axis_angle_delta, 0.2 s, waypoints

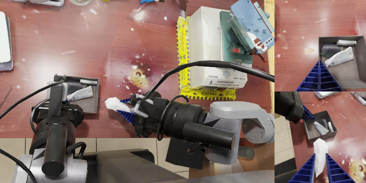R 202 59 88, 26 66 -71, 93 -37 0, 26. L 236 221 36, 65 -6 -76, -9 -100 0, 2. Camera 154 199 710, 14 -29 -95, -4 -96 28

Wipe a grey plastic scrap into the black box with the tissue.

right position: 0.0 0.0 0.0; rotation: 0.77 0.32 0.55 0.1; gripper: 1.6
left position: -0.3 -0.2 -0.7; rotation: -0.33 0.94 -0.04 0.6; gripper: 0.0
